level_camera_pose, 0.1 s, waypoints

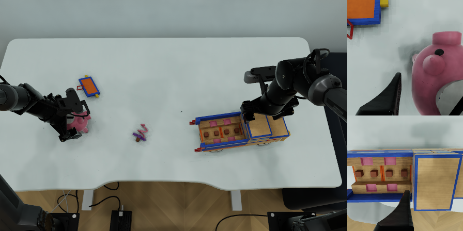R 248 683 297, -1 100 -2, 99 1 15, 77. L -322 804 330, 23 97 13, 48 1 -88, 97. Camera 854, 1 92 40, 100 -1 0
R562671324499600498599501515077 L420701332523597513548501412097

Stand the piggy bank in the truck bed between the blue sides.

R562671324499600499599501515077 L420701332523597513548500412055
